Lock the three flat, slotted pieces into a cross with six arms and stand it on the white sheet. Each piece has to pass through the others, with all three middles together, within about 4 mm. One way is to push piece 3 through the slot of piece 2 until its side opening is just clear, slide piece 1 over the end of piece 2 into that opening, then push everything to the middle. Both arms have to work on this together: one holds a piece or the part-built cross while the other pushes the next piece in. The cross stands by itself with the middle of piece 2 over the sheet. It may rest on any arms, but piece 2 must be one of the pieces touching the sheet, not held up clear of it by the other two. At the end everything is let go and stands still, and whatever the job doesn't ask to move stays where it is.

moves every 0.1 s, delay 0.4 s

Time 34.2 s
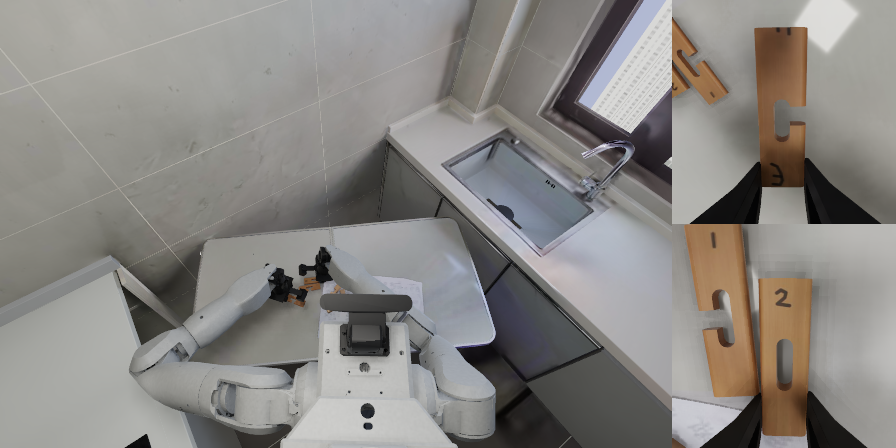C556 R474858419482598498489500599027e559801340 L441835391505600504466505406027e367766308

R511487496513492509490
R510485495513492510490
R511483497514492510490
R513483498514493510490
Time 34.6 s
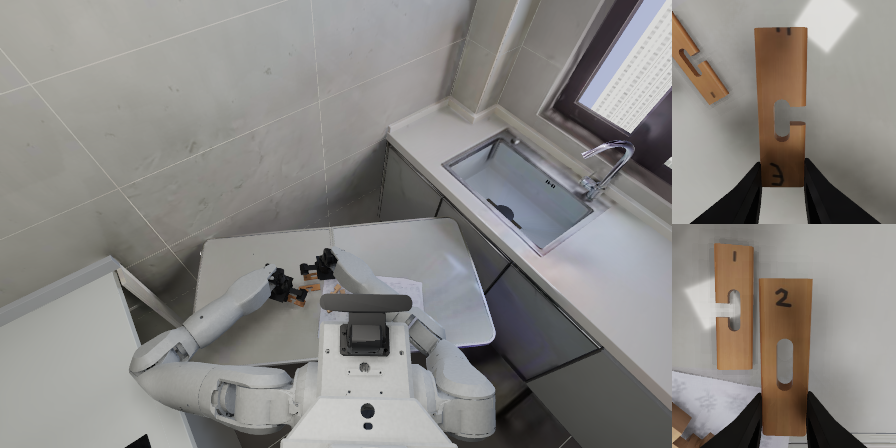C556 R475848420471595512482482597027e566804336 L441835391505600504466505406027e367766308

R515486497514492510490
R515486496514492510490
R517487495513492509490
R517487496514493509490
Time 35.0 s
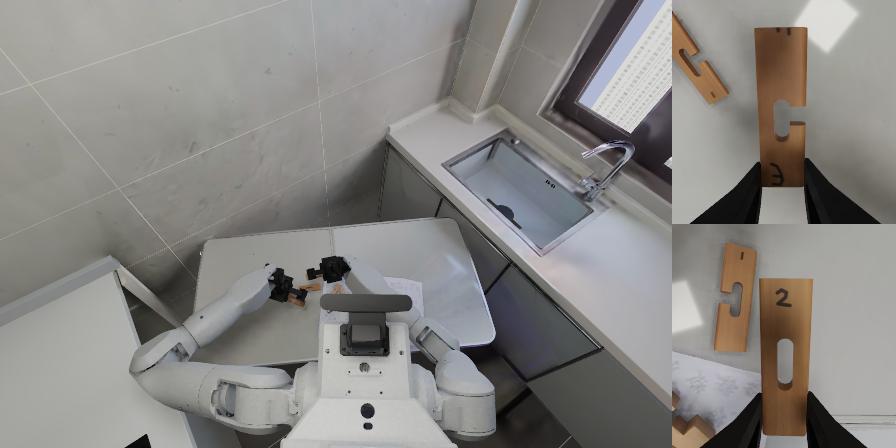C556 R477841420457586527476460588027e577807328 L441835391505600504466505406027e367766308

R518486497514493509490
R519487496514492509490
R521488495514492509490 L506495507
R522489495513492510490 L513490516
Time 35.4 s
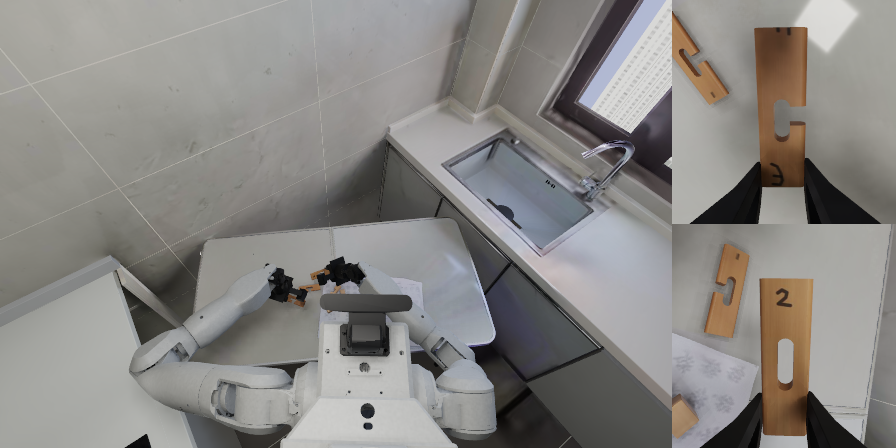C556 R482834419440569539474436572027e589809319 L441835391505600504466505406027e367766308

R520492496511493508490 L523485525
R518494497509495506490 L527483528
R516493497509495505490 L528483528
R510494498506497503490 L519489519
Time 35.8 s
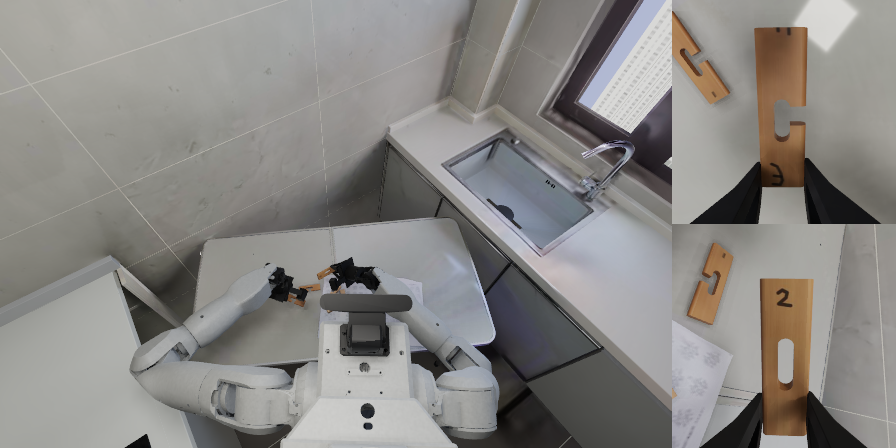C556 R489827418426551544477419554027e600808312 L442833393504600503466504406027e369768311

R511495498506497504490 L519489519
R513492499508496506490 L521488520500501500490e512498528
R516493497509495506490 L527486525e516496535
R514499499506497502490 L521484521
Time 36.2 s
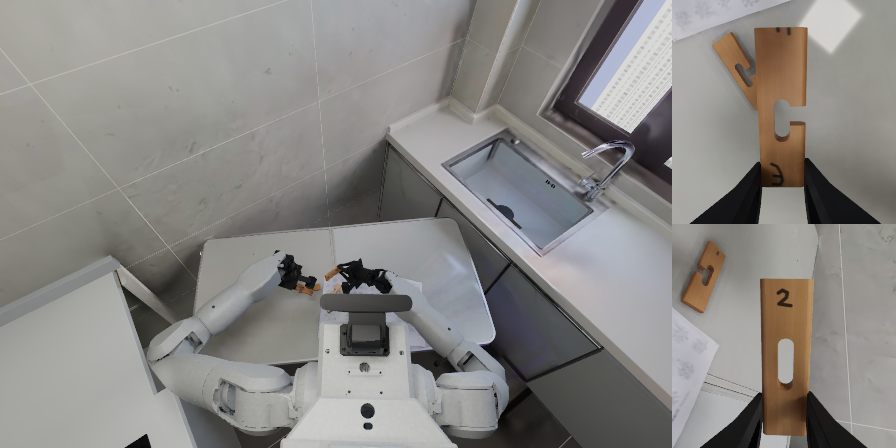C556 R494825416420540545480412543027e607806308 L452827403505600504466506406027e375772320

R514499499506497503490 L522481522
R514495498508496505490 L523484520
R517493498509495506490 L529487521500501500490e519494534
R514499499505497502490 L525489515e511489527
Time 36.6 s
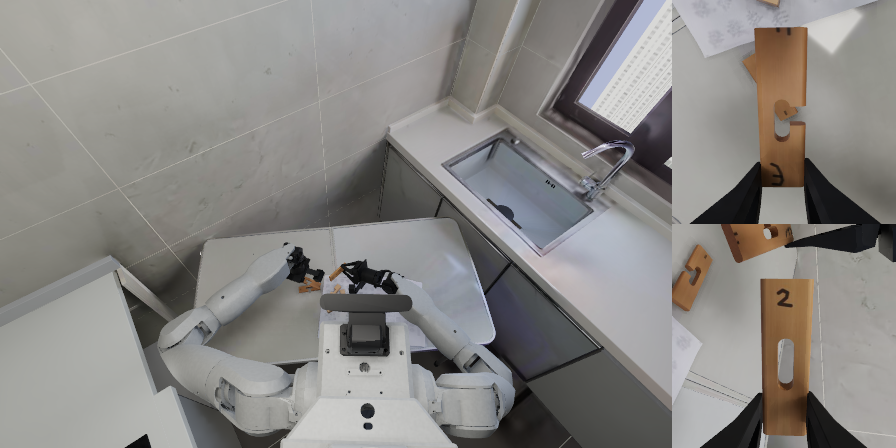C556 R499822415415528544485406531027e612805305 L459823409505600504464506407027e380772329

R516499500505498502490 L524485515e512488527
R516495498508496505490e506498494 L526483518
R517494497509495506490e506498495 L531484517501500501490
R513501499505497503490 L528489510
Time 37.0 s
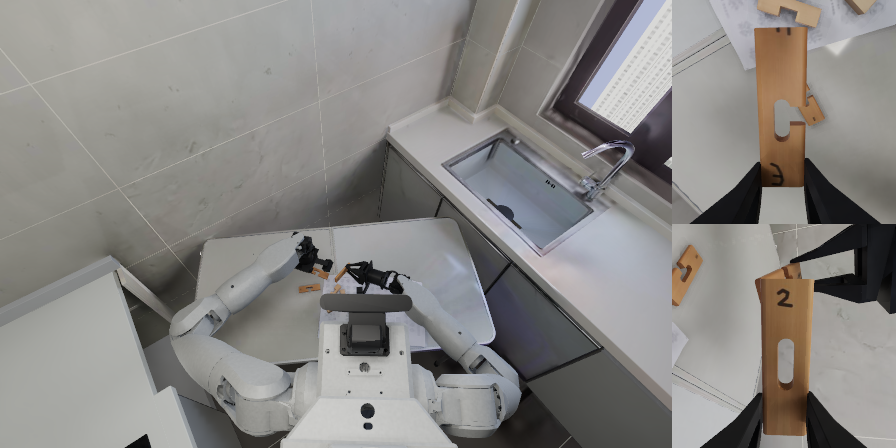C556 R502819414411518541490403521027e615804304 L466820414504600503464505407027e386772338

R512501499504498502490 L524495501e508488519
R511497499505497503490 L518497498e503484516
R511497499505497503490 L514494499500501500490
R511498500504498502490 L512490503
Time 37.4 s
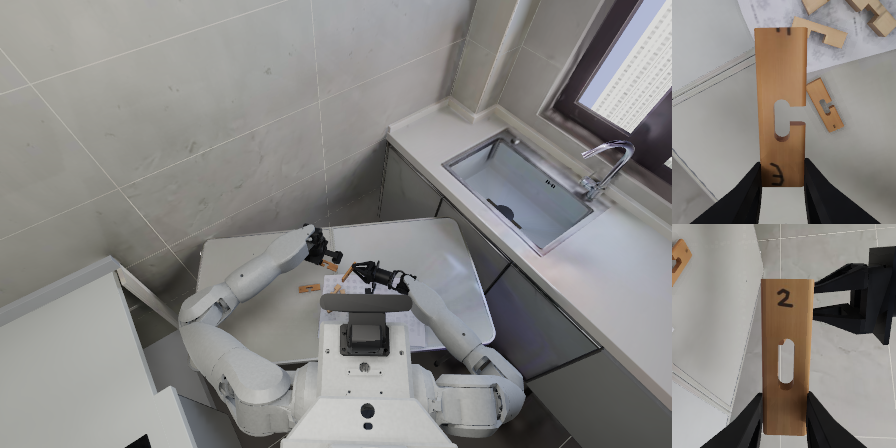C556 R508817414408508537496401510027e617803302 L478814420504600505463506407027e392768347

R508499501503499501490e510493505 L511495501
R504499501e509492506 L510499497e501488509
R502501501 L508501495e499486509
R503497505 L507497497
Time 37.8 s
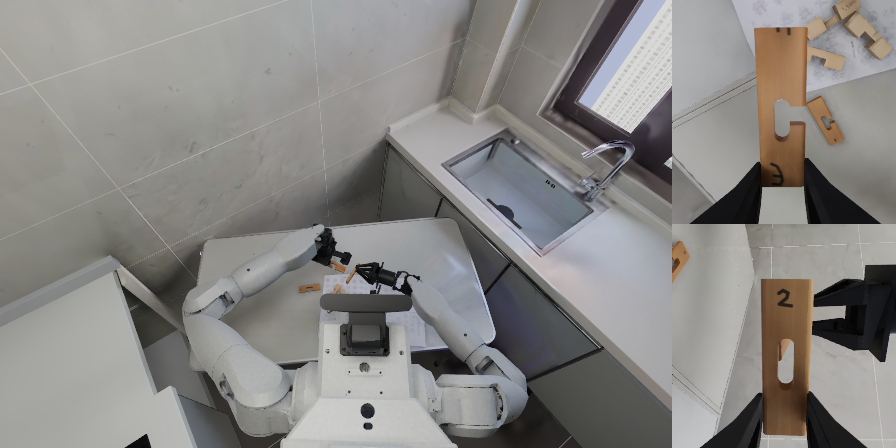C556 R511816413406501534500400504027e619802302 L482814419503600504463505407027e394765352

R502497504 L504494501
R501498503 L506498497
R501498502e506495505 L505500496e500491506
R501499501e506495504 L504500497e499490506
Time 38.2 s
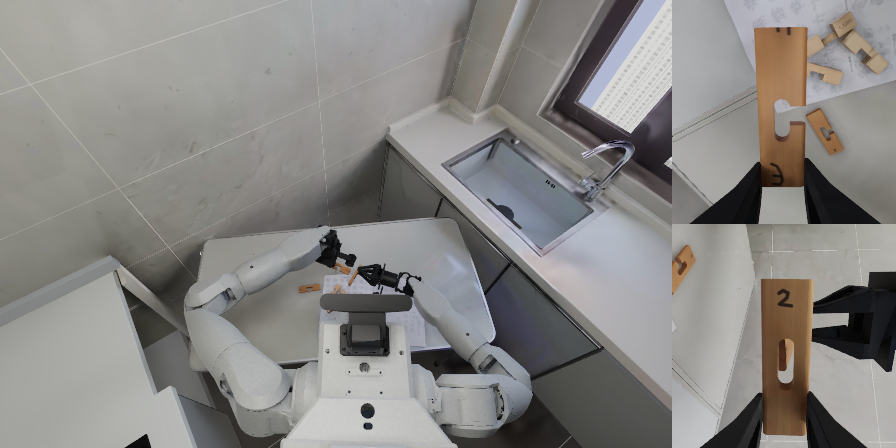C556 R513817411405501533500400503027e622800303 L486814418503600504462505408027e395763355

L502497500
L500495503
R499501499
R499501498
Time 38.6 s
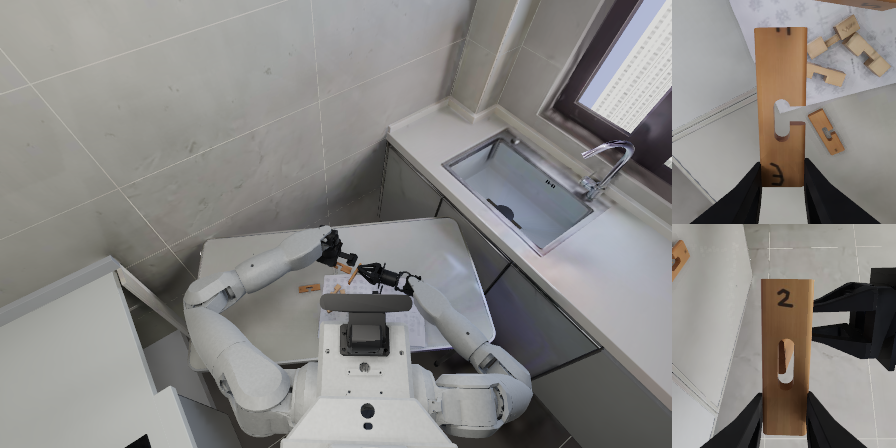C556 R512816412406500533501400502027e622799303 L488814417503600504462505407027e395761356

R499501499
hold
hold
hold
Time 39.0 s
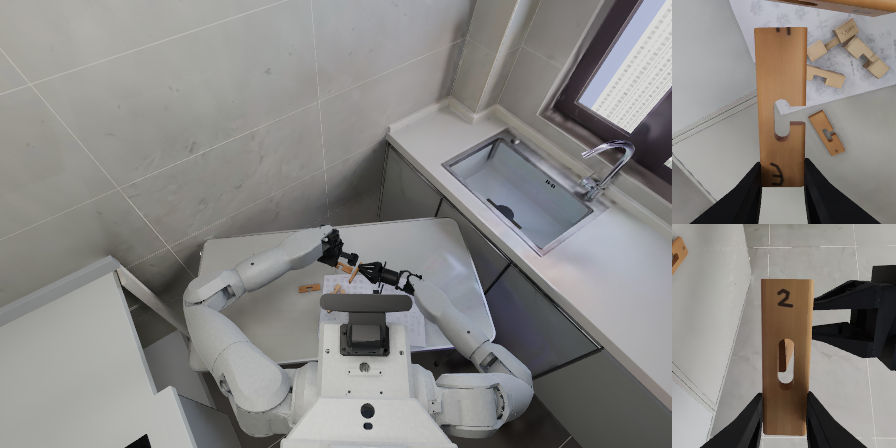C556 R513816413406500533501400502027e623799304 L488813417504600505462506408027e395760357

L500502497498499500490
L501502495497498501490
L505502494
L508501495
L510500496e502492506
L510499496e501490507
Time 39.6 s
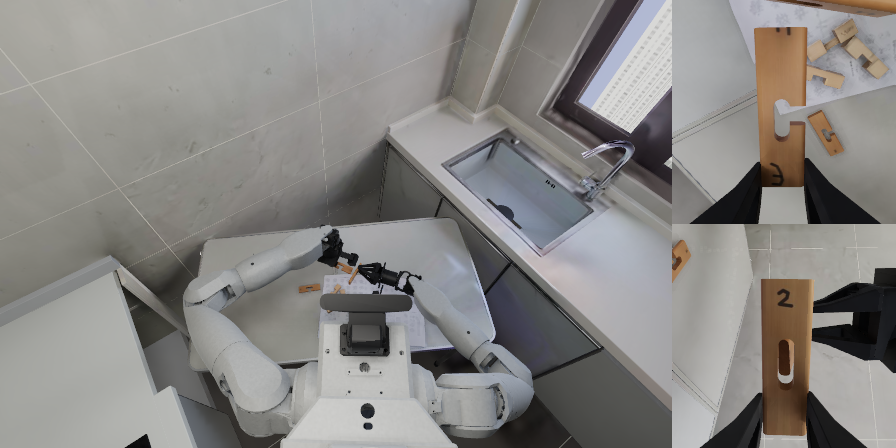C556 R513816412406500533500400502027e623799304 L488813416503600503464504407027e395760357

L506496500
L505494502
L504498500
L504500499
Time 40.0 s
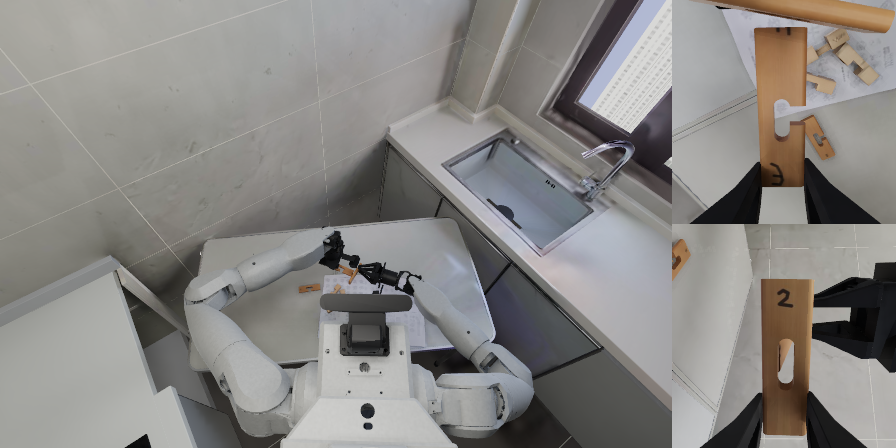C556 R513816412406500533500400502027e623799304 L489815414502600501465502407027e395759358

L504500499
L503500499
L502500499
hold
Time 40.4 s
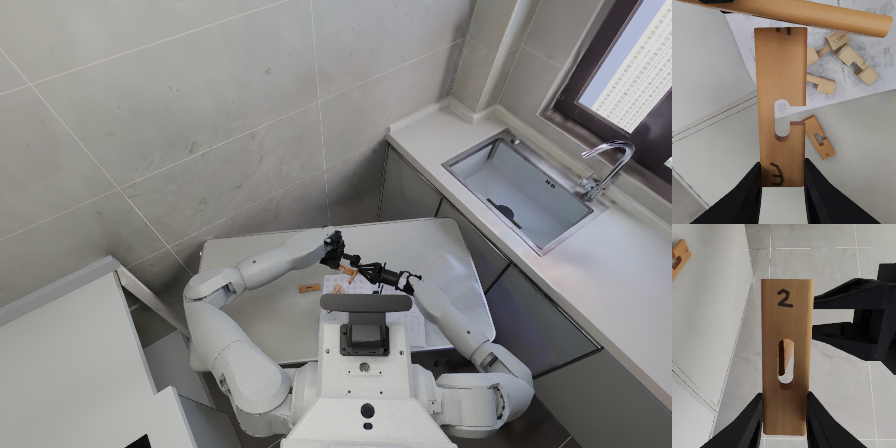C556 R513816412406500533500400502027e623799304 L490814415502600502465503407027e396757359

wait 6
L501497499500500499490
L502495499501500498490
L502493498
L500493498
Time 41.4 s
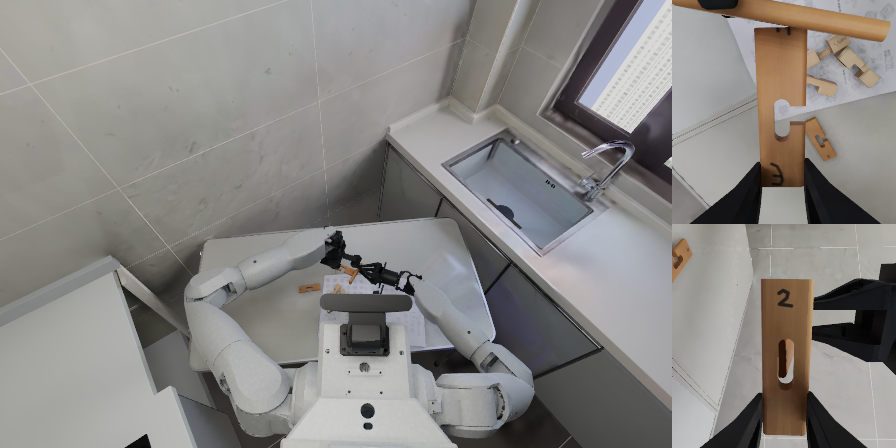C556 R513816412406501533500400502027e623798304 L491814415502600502464503407027e396757359

R499502499 L499496496
R499502499 L499498493e494491500
R500502500 L499500492498501498490e493492499
L499500492497503497490
R501501501 L501501495496505496490
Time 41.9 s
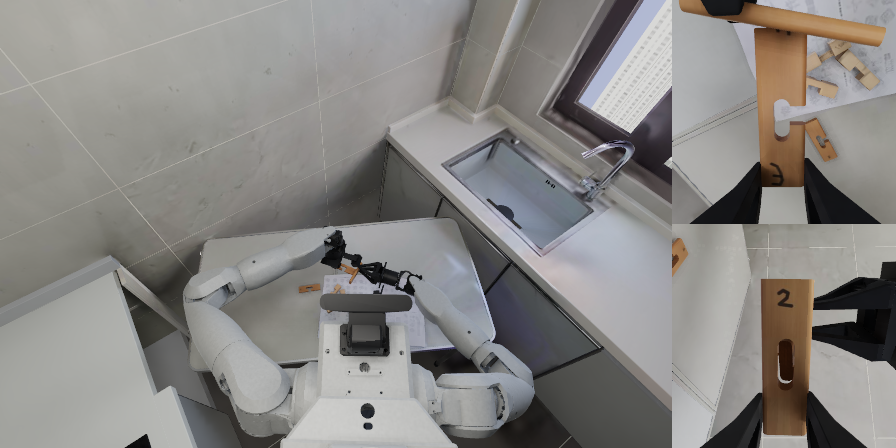C556 R513815412406500533501400502027e623798304 L491812414504600504465505406027e395757358

R502503501 L504504497495506495490
R502503501 L506505497494506495490
R502503502 L507505497494506495490
R501502501 L507503496496504497490
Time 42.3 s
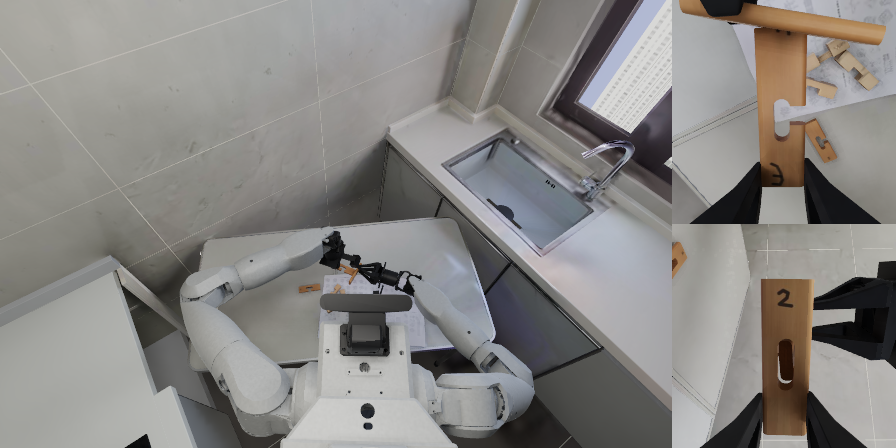C556 R513815412405499532502400502027e623798304 L491812414507600503463506407027e394755358

L506501495497503498490e501497503
L506499494498502499490e500496503
L505498494498502499490
R499498500 L504497493498502499490
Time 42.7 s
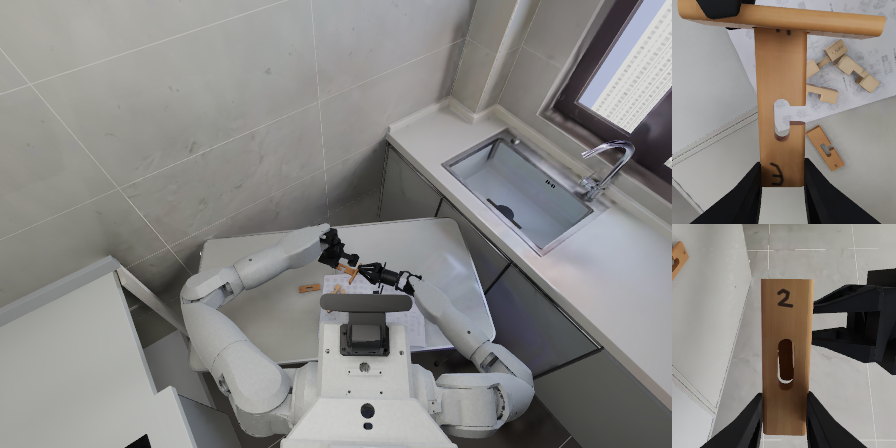C556 R513816412406500533501400502027e623798304 L491814415512599498458503409027e394756358

R499498500 L504498493498502499490
L504498494
L504499494
L504499494
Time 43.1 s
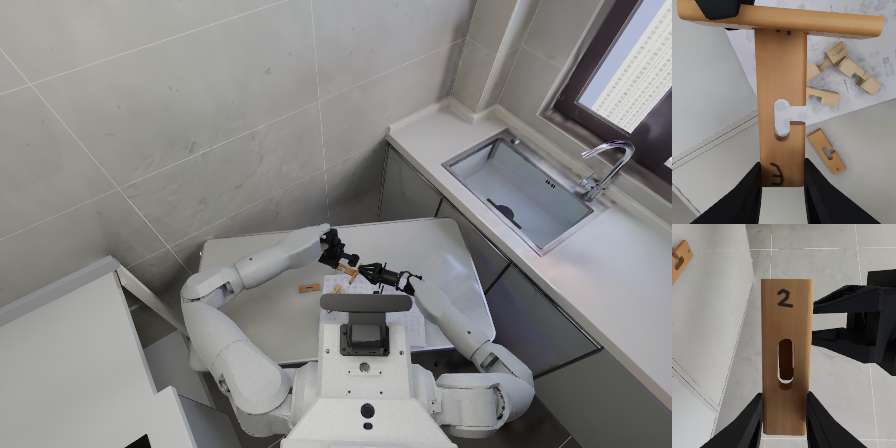C556 R513816412406500533500400502027e623798304 L491815415512599498458503409027e394756358

L503499494
L504499495
L504499495
L503499495
L504499495
L503499495
L504499495
L503499495
L503501495
L504502494
L503501495
L504500496
L504500496
L503500496
L504500496
L504500496
L503500496
L503500496
L503500496
L503500496
L503500496
L503500496
L503500496
L503500496
L503500496
L501499497501497503490
L498497499504492507490
L497497500505492508490
R500497501 L499497503504496504490
R500497501 L499499504503499501490
R500498500 L499501504
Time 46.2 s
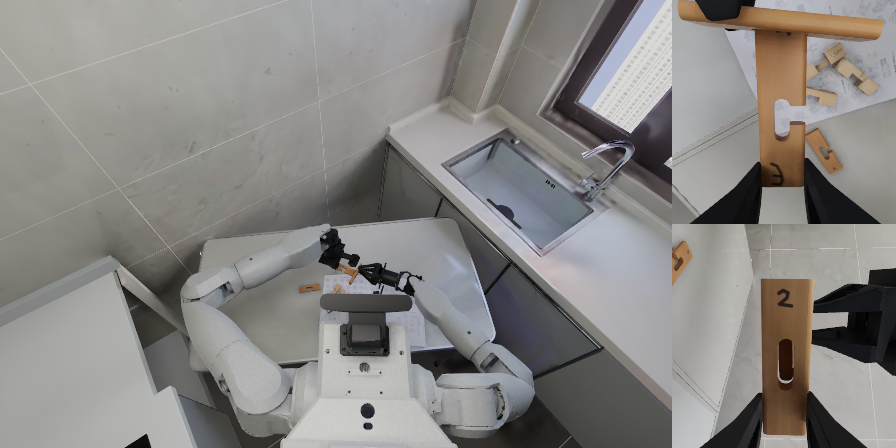C556 R513817412406501533500400502027e623798304 L491815414510600499461502408027e394756358

R499498500 L499501504
L498501504
L498501504
L499501503
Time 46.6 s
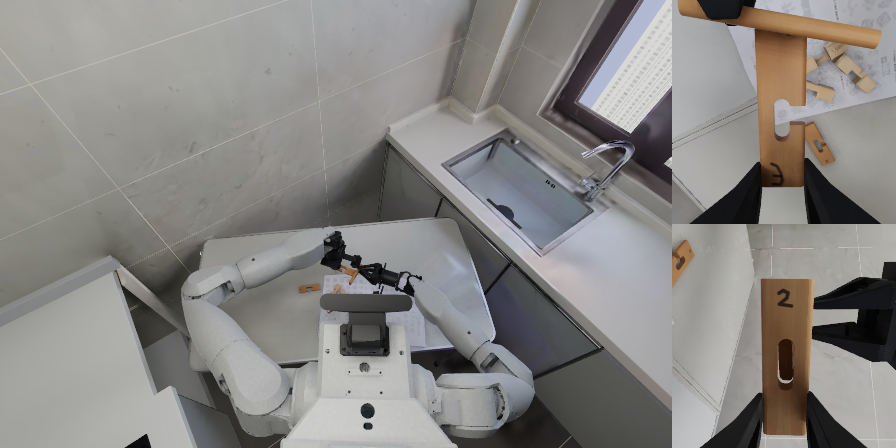C556 R513817412406501533500400502027e623798304 L491814414505600502465504406027e395755359

L498501503
L498501502
L498501502
L499500502
L499500502
L499500502
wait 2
L500499500499500500490
L500498500498500499490
L501496500
L501495499
L500497497
L499498495
L498500494499501499490
L497501494497503497490e494497497
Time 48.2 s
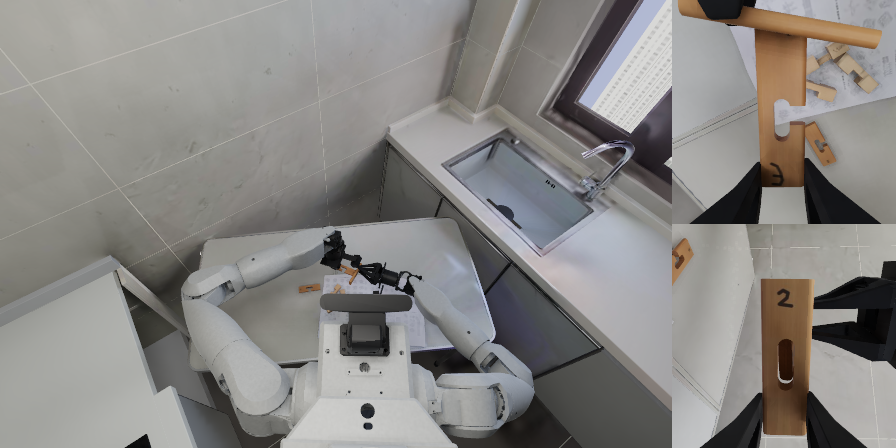C556 R513817412406501533500400502027e623799304 L491814414505600502465503406027e394754359

L500503496496504496490e496498498
L503504498495505496490
R502501501 L505504499495506496490
R502501501 L506504500495506495490
